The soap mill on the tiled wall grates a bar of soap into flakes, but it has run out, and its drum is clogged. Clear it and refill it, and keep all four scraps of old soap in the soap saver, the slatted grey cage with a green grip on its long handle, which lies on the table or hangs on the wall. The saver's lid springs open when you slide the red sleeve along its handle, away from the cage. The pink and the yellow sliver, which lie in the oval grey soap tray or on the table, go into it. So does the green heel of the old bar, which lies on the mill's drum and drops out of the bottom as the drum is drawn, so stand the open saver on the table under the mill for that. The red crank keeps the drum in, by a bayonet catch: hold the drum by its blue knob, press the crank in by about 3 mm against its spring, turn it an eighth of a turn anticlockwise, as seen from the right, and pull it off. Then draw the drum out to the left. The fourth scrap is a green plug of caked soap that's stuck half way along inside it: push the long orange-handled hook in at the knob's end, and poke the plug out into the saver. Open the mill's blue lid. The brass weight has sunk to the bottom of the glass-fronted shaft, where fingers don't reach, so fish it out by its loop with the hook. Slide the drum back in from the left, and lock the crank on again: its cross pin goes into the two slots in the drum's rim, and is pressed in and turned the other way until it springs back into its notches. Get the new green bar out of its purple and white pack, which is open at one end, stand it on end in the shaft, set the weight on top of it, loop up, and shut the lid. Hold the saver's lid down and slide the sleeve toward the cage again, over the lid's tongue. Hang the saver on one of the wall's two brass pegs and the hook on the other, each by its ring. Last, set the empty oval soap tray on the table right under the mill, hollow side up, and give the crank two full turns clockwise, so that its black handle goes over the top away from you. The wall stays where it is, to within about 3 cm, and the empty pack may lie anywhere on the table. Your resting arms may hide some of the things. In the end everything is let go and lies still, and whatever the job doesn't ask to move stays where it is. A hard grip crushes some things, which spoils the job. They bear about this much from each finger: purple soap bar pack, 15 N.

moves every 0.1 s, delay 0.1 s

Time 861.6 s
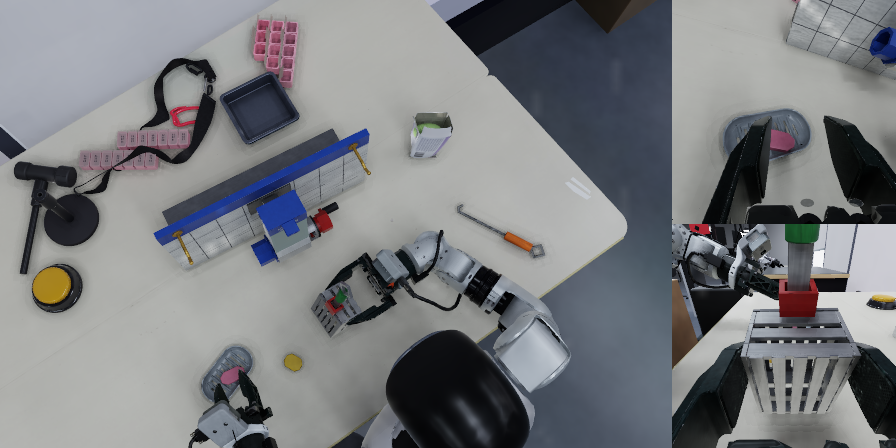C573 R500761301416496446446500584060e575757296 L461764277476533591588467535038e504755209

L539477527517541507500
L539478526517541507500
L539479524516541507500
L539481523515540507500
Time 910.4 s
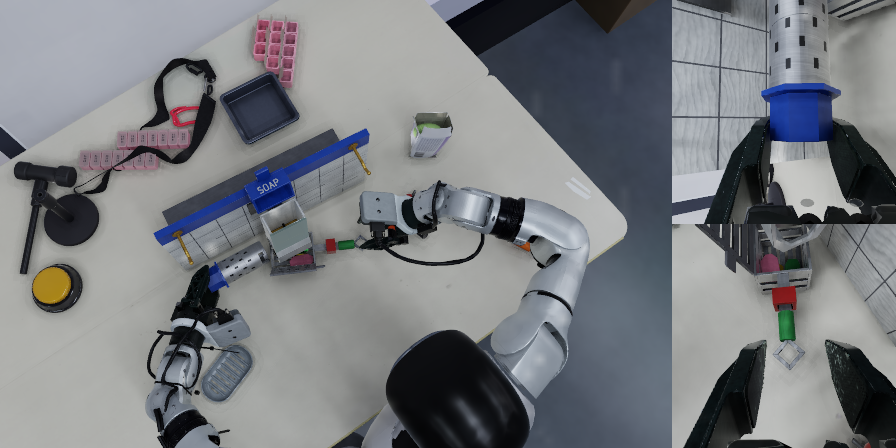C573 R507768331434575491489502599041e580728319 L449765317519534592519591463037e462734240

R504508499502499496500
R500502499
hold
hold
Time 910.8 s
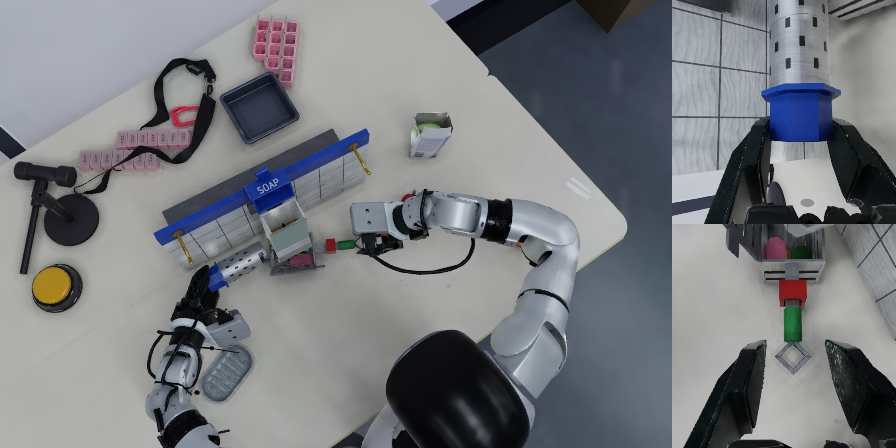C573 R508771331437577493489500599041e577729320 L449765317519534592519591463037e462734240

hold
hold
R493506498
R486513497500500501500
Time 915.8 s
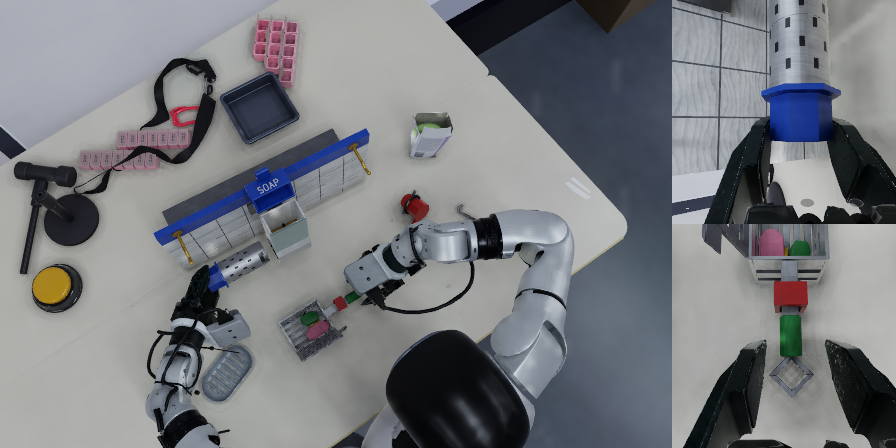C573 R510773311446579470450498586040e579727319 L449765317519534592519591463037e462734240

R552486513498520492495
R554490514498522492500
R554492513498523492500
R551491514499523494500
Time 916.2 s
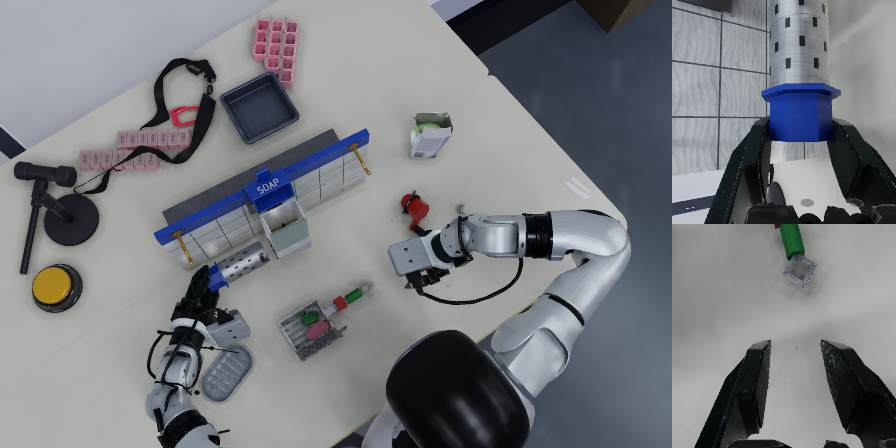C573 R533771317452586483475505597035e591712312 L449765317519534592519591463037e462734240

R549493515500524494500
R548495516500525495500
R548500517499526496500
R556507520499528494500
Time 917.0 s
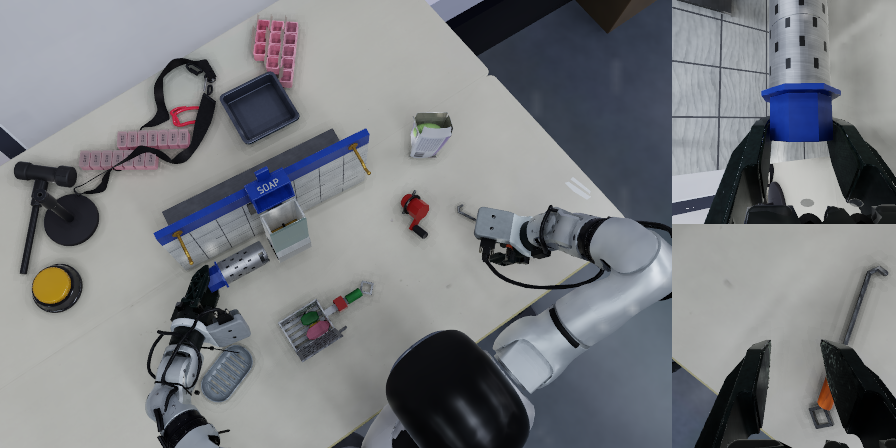C573 R571773328468594508532503595035e592689301 L449765317519534592519591463037e462734240

R550509512499520491500
R528504506500511495500
R514501501500505497500
R510501500499504498500
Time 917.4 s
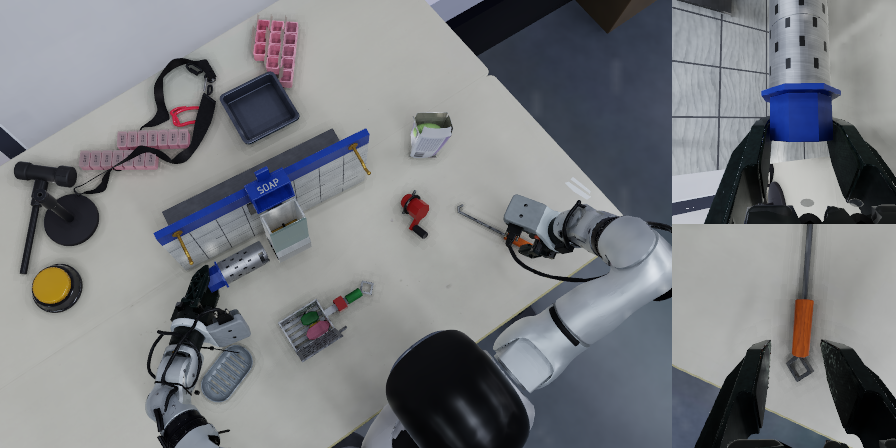C573 R581775331475596512546501589035e593690302 L449765317519534592519591463037e462734240

R509501500499503498500
R510501500499503498500
R508501500500503498500
R505501500
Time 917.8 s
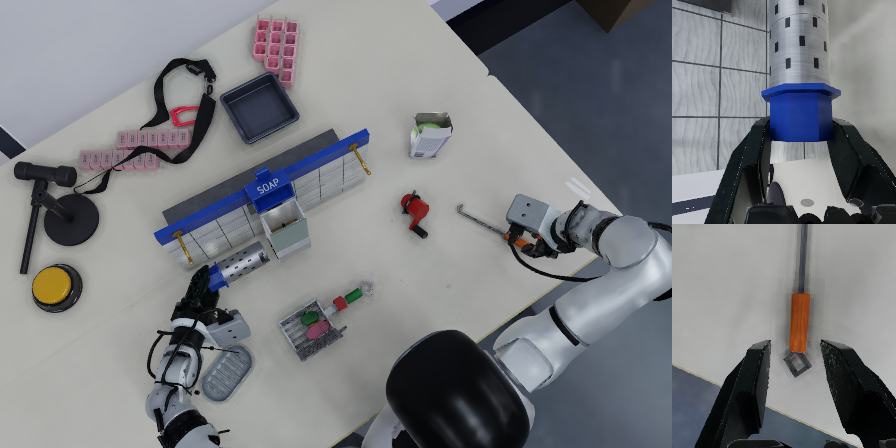C573 R583775331476596512547500588035e593690302 L449765317519534592519591463037e462734240

R502500500
hold
hold
R501503499507500497494 L505491488500501501490
R500507498515500494494 L509482475500502503490
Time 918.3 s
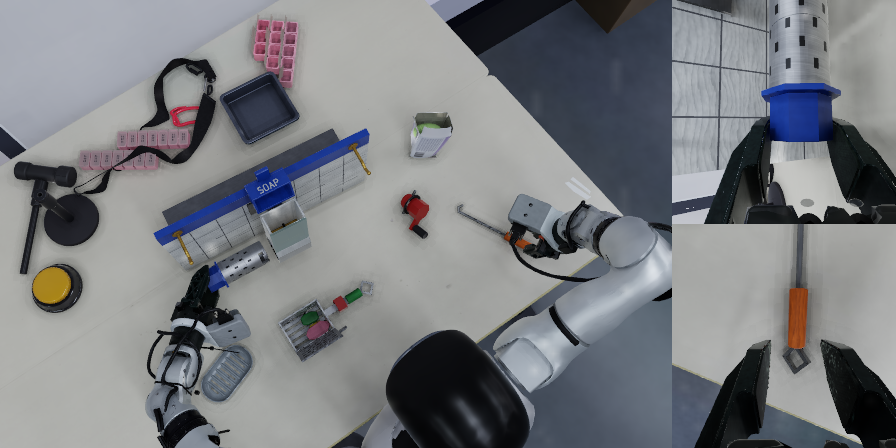C573 R584775332479597515549497587033e593691302 L449765316519534592519591462037e462733237

R498510497521499493500 L516476473500511515490
R497511497522499493500 L522472480501520526490
R495513500515499496500 L520476482501524535490
R494515503507499499500 L519482481499525538490
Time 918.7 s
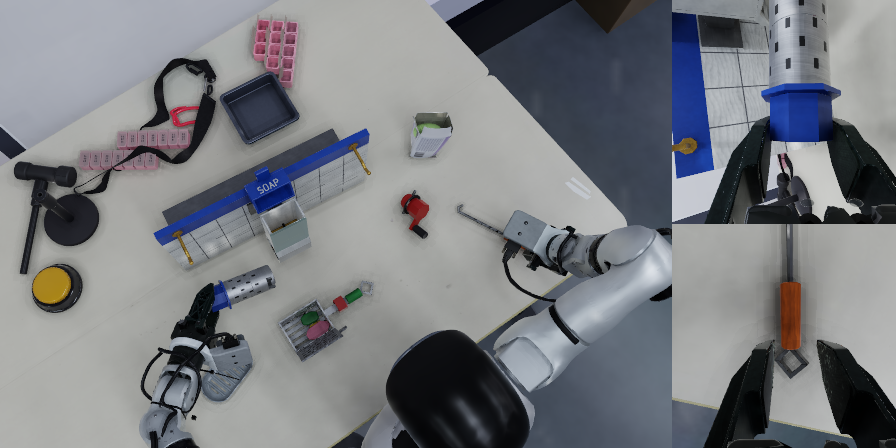C573 R584779331487592537549473583030e593693303 L454756306524541588488591461037e461725228

R496513505503498500500 L520483485499526539490
R499510506 L521483487499526540490
R499505505 L527484492499525540490
R499502502 L530484495499525540490
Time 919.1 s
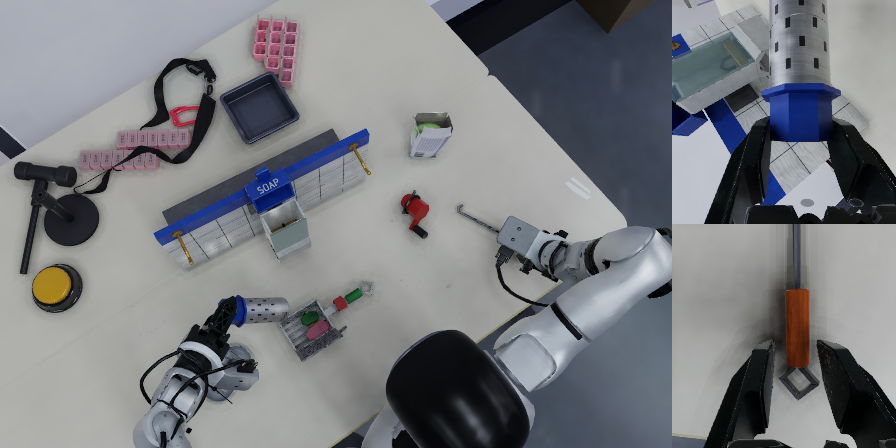C573 R583783333487591539549471582030e595696304 L461751301530553580444577470037e461718224

R500500500500500500500 L500500500500500500490
R500500500 L500500500500500500490
L495501500500497498490
L504497499500503507490
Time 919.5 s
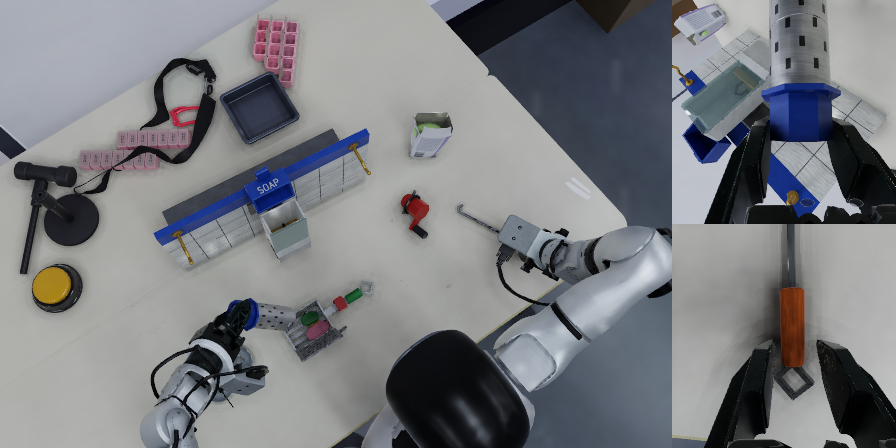C573 R584782333487591540549471582029e595696304 L466748300531557576430567478037e461715223

L515492502500512524490
L531484504501523545490
L541484504500528551490
L540492502499525545490
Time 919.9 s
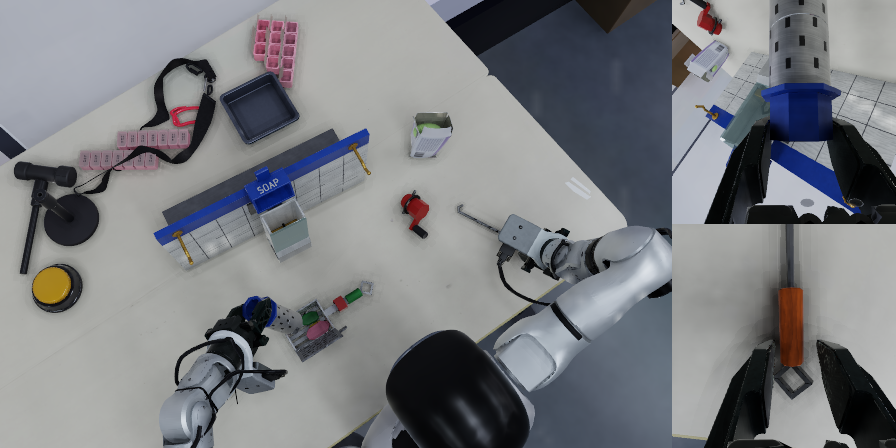C573 R584782333487591540549471582029e595696304 L476744301524567570406534499037e460713225

L522509501499514527490
L506523499498505513490
L495521499499499505490
L495507504502498503490
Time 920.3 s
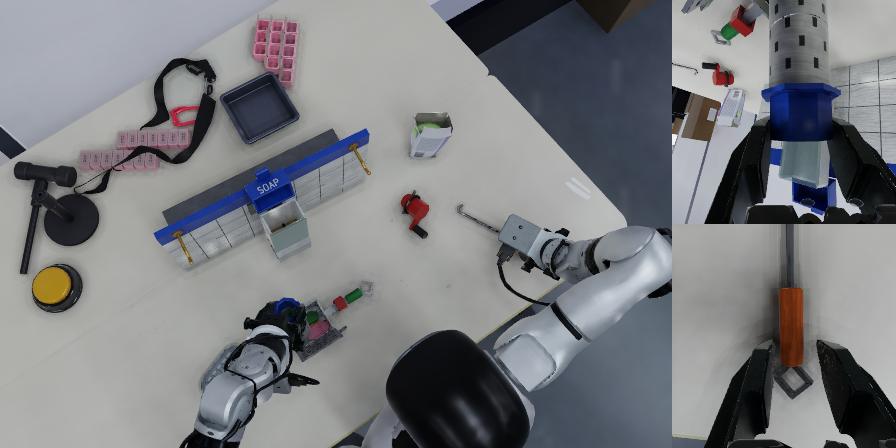C573 R584782333487591540549471582029e595696304 L483748300518573565402513512037e459713229

L495501504502498502490
L495500503
L495501503
L495501503
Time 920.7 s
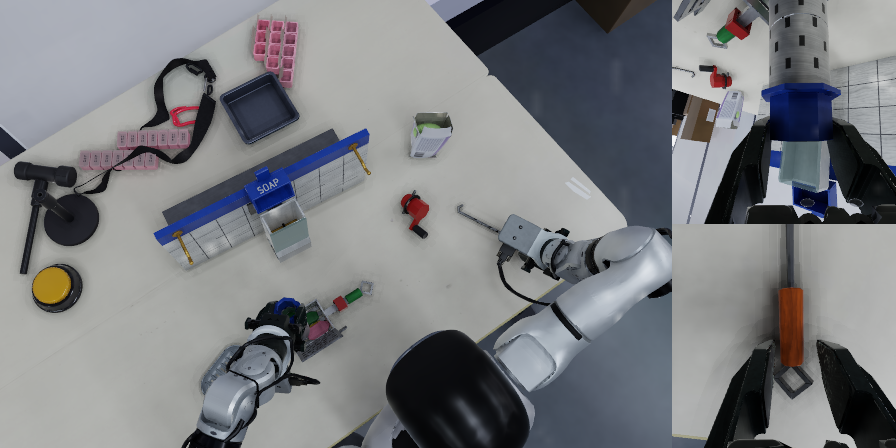C573 R584782333487591540549471582029e595696304 L483748300517573566401512512037e459714229

L496500502
L497500501
hold
hold
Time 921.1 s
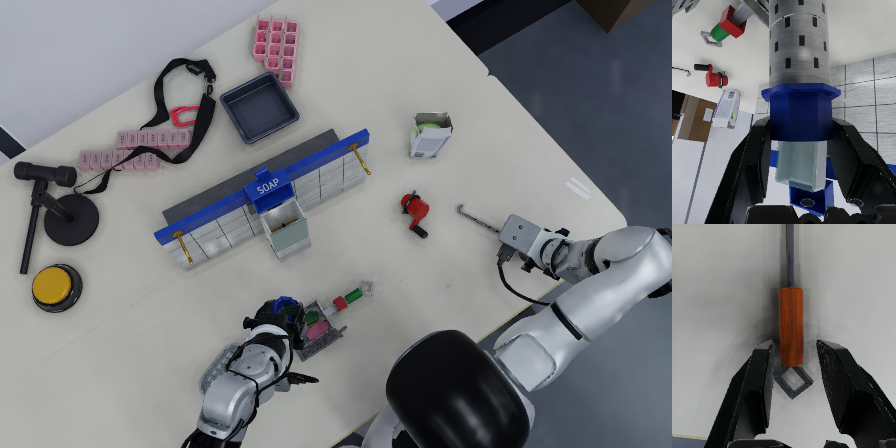C573 R584782333487591540549471582029e595696304 L482748301516573567401511511037e459714229

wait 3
R499500500501500499491
R498501500501499498491
R498501500501499498495
R497502500501499498500
R496502500
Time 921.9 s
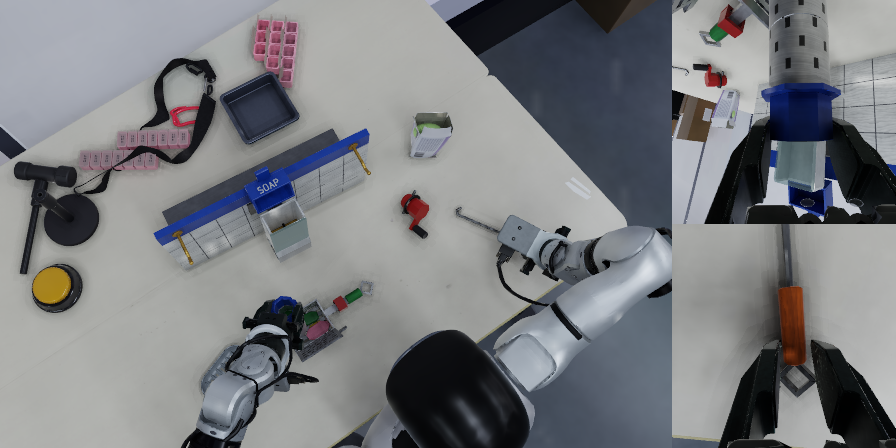C573 R584782333489591541547468582021e595697304 L482748301516573567401511511037e459714229

R495502500501498499500
R496501501
R497500501
R497500500
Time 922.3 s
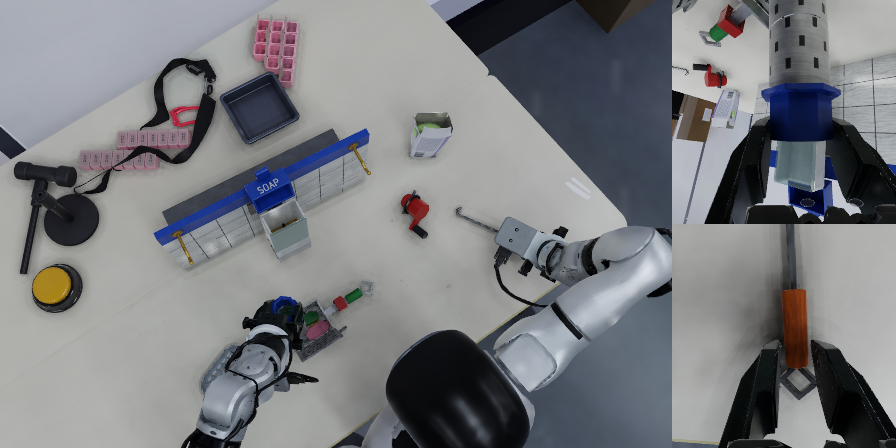C573 R584783333490590542546467583021e595697304 L482748301516573567401511511037e459714229

R497501500
R497501500500500500480
R498500500500500500480
R499500500500500500485
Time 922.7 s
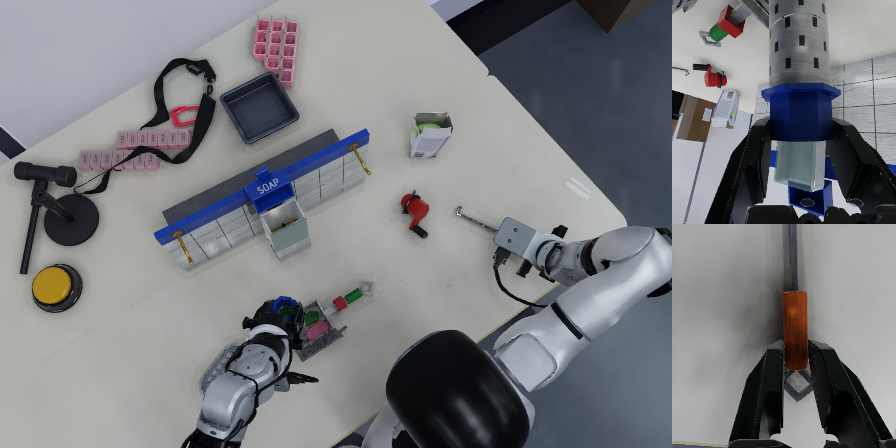C573 R584783333490590542545467583016e595697304 L482748301516573567401511511037e459714229

R499500500500500501485
R499500500500500501485
hold
hold
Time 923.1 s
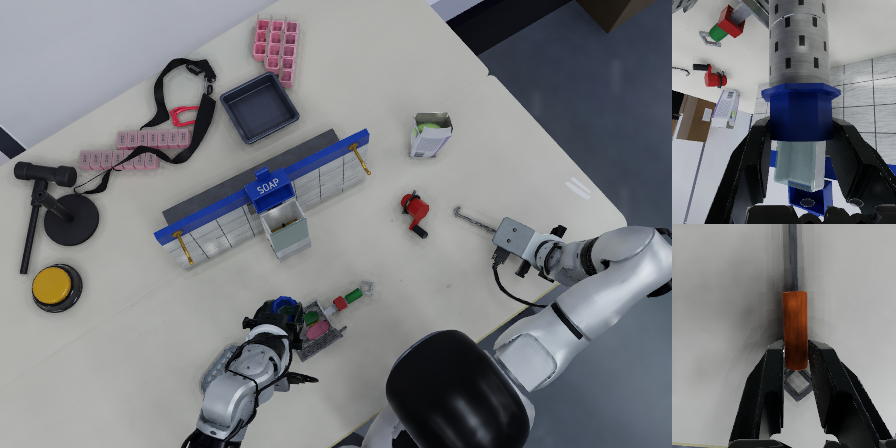C573 R583783333489590542546467583016e595697304 L482748301516573567401511511037e459714229

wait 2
R500492510
R499485521
R488475527507492502490
R477471525513484504490
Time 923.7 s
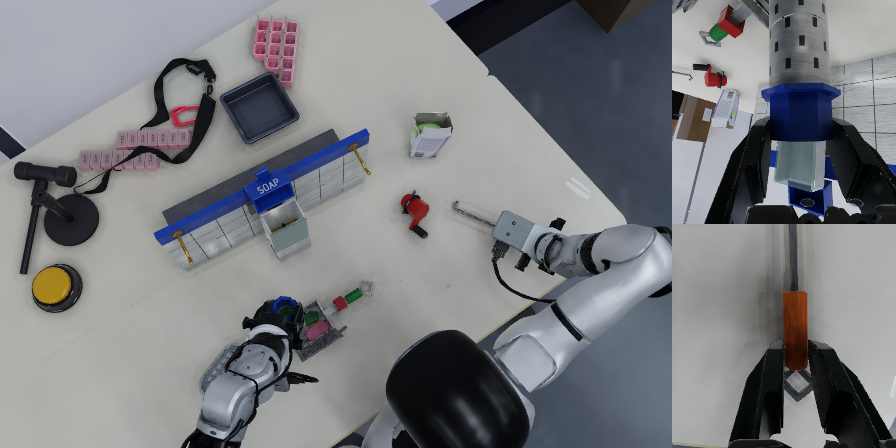C573 R582779338487590542544467584016e594695304 L482748301516573567401511511037e459714229

R463468518519473507490
R454468513523466509490
R451468509525463510490
R450468507525462510490
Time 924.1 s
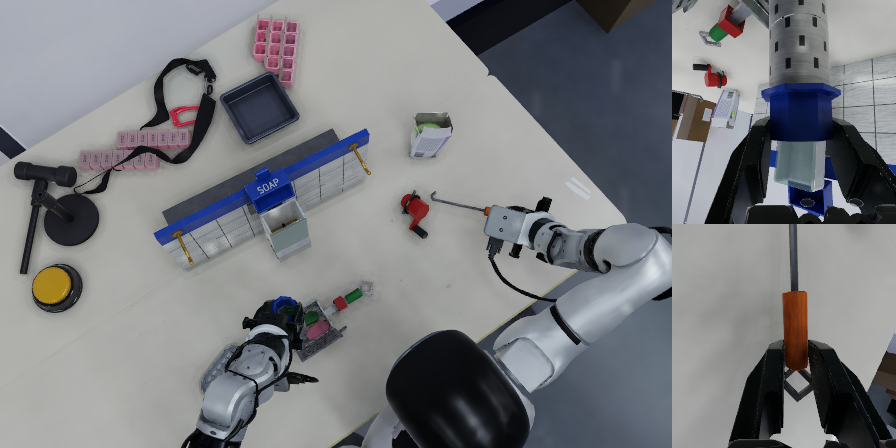C573 R570770343467578553522451585016e593692302 L482748301516573567401511511037e459714229

R451466506526462509490
R451466503527463508490
R451464499528464507490
R452464496530464506490
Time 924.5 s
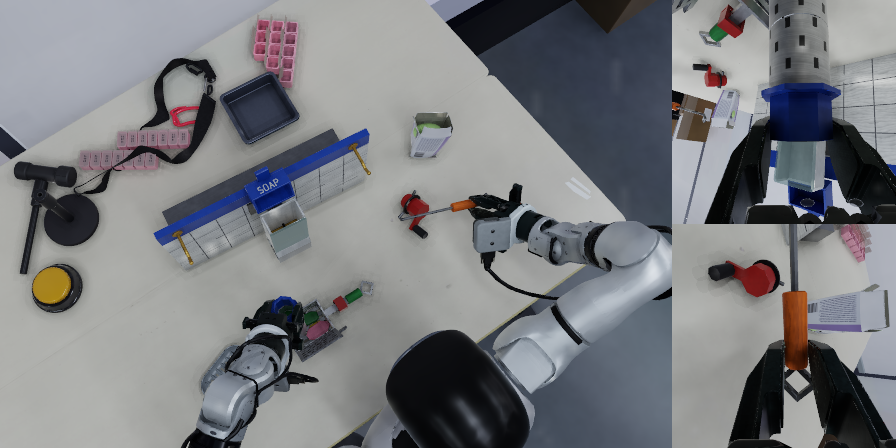C573 R552757344432553551491425566016e594694303 L482748301516573567401511511037e459714229

R451462491532465504490
R451461487533467503490
R452459483535469501490
R451459478535470501490
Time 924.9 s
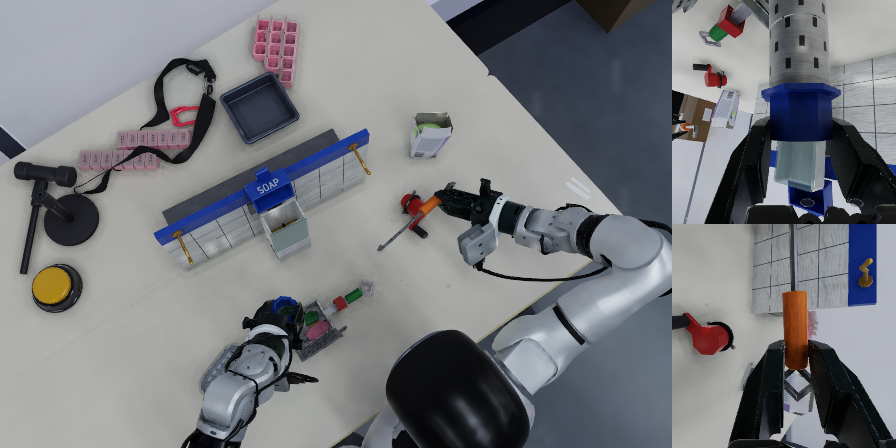C573 R535745340413534535474407527016e595695303 L482748301516573567401511511037e459714229

R451459476537471501490
R451458475537471501490
R452458475537471501490
R452456476538472502490
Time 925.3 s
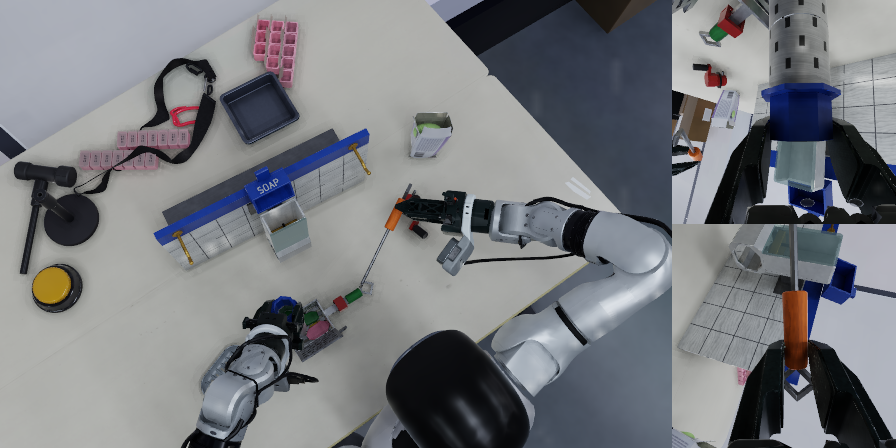C573 R519732331404524514473406478016e594699306 L482748301516573567401511511037e459714229

R453457475538472502490
R455456477539473501490
R457458479539474500490
R458460480538474500490
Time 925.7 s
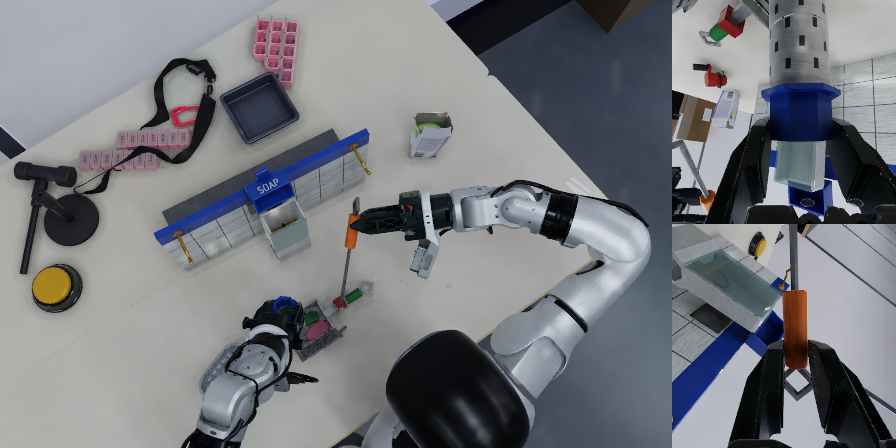C573 R501718320403521486494425434016e587708315 L482748301516573567401511511037e459714229

R459464482537476499490
R460467484536477499490
R460473484533479499490
R461479486530481499490
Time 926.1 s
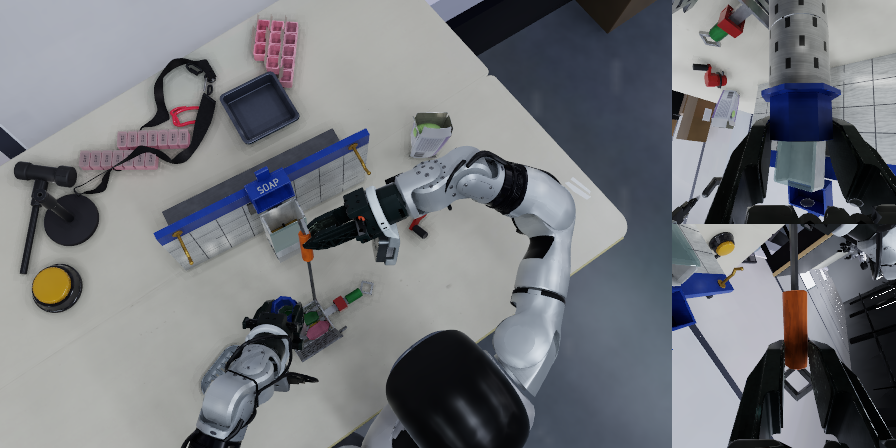C573 R485706311412531465522461411016e567708324 L482748301516573567401511511037e459714229

R470495489520488500490
R478508493510496501490
R485514492503499502490
R485509487502499504490
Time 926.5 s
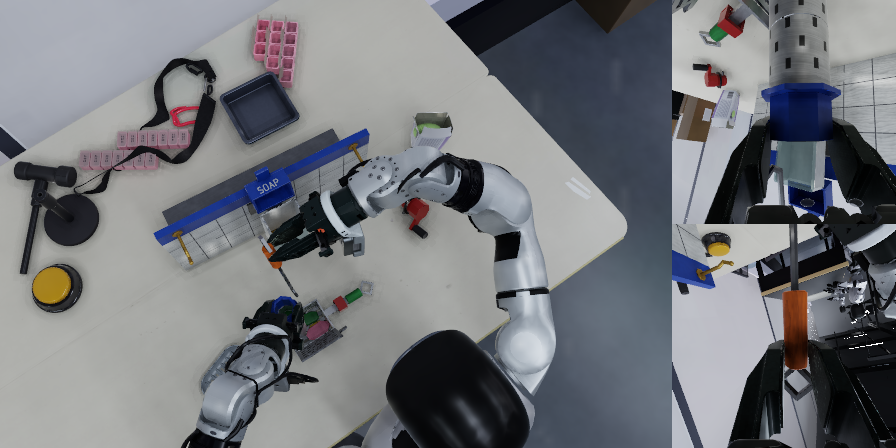C573 R477710308417540462529474408016e554705324 L482748301516573567401511511037e459714229

R490501489502499504490
R495493493502499505490
R497488496501499505490
R498488496501499504490
